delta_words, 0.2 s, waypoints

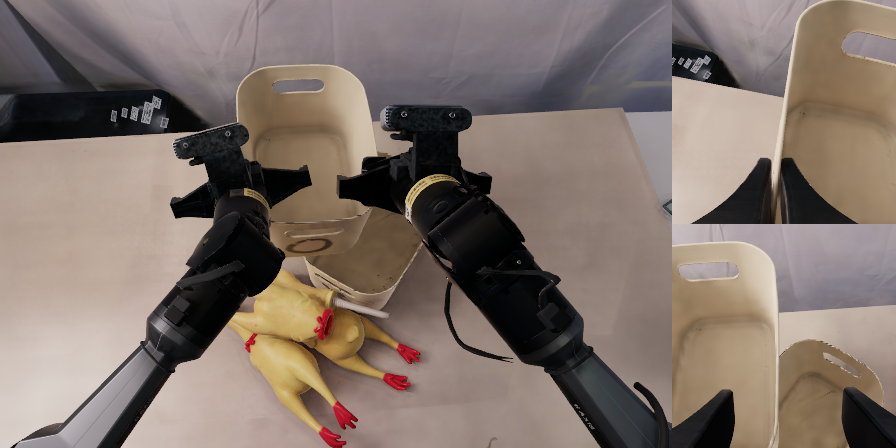R 72 519 331, -16 66 74, 99 12 10, 57. L -121 571 359, -14 60 79, 97 -8 23, 5. Camera 905, 0 90 44, 100 0 0

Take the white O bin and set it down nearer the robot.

R left 9 down 19 away 20 tipleft 1 close 5 L right 1 up 6 tipaway 1 cw 1 close 5
